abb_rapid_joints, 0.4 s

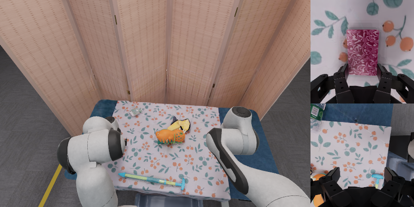R joints 0 -40 0 -153 0 113 46, 331 -254 301, -2 0 -100, -100 3 2, 85. L joints 10 21 2 -137 -2 158 144, 486 353 23, -1 0 -100, -6 100 0, 52. Camera -67 51 1134, 66 4 -75, 3 -100 -2
T_ROB_R: MoveAbsJ [-0.4,-39.8,-0.2,-153.1,-0.1,112.6,45.8], vmax, fine, tool0;
T_ROB_R: g_MoveTo 85.0;
T_ROB_L: MoveAbsJ [10.3,21.1,1.6,-137.0,-1.5,157.7,144.4], vmax, fine, tool0;
T_ROB_L: g_MoveTo 52.5;

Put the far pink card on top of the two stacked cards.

T_ROB_L: MoveAbsJ [10.3,21.8,1.6,-136.8,-1.6,158.3,144.0], vmax, fine, tool0;
T_ROB_L: g_MoveTo 69.4;
